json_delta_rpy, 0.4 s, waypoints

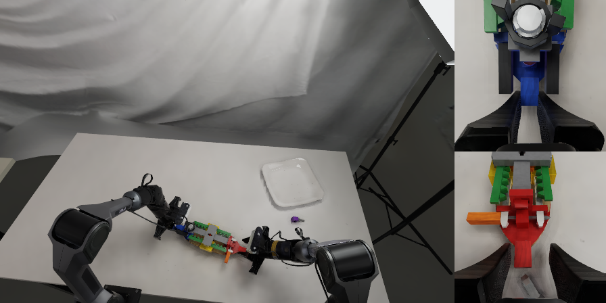R 220 -97 34, 20 72 -67, 96 -27 0, 42. L 275 163 32, -6 -28 -96, -97 24 -1, 18. Camera -70 -37 919, 64 3 -77, 9 -100 3

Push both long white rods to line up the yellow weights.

{"right": {"position": {"x": 1.8, "y": -19.9, "z": 30.0}, "rotation": {"roll": -1.1, "pitch": 0.2, "yaw": 1.7}, "grip": 0.45}, "left": {"position": {"x": 0.5, "y": -0.1, "z": 0.1}, "rotation": {"roll": 0.0, "pitch": 0.3, "yaw": -0.6}, "grip": 0.03}}
